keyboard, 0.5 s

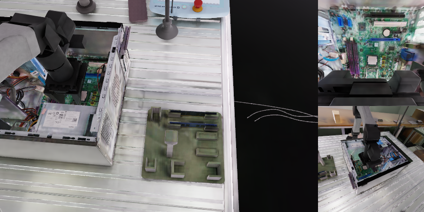R -258 606 321, 1 100 4, 100 -1 -9, 44. Camera 676, -2 89 45, 100 2 0

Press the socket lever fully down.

> w1 x2
